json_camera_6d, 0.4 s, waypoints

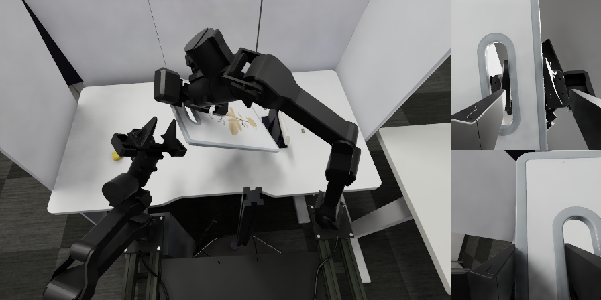R -117 -116 565, -74 1 67, 67 6 74, 32. L -147 -65 578, 49 -78 -38, -63 -2 -78, 51. Camera 840, -2 -48 -88
{"right": {"position": [-0.117, -0.116, 0.565], "rotation": [0.033, -0.998, 0.049, 0.671, 0.059, 0.739], "gripper": 0.032}, "left": {"position": [-0.147, -0.065, 0.578], "rotation": [-0.600, -0.624, 0.501, -0.628, -0.020, -0.778], "gripper": 0.051}}

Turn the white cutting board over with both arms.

{"right": {"position": [-0.117, -0.117, 0.565], "rotation": [0.033, -0.998, 0.049, 0.671, 0.059, 0.739], "gripper": 0.000}, "left": {"position": [-0.212, -0.111, 0.634], "rotation": [-0.900, -0.341, 0.271, -0.287, -0.004, -0.958], "gripper": 0.051}}
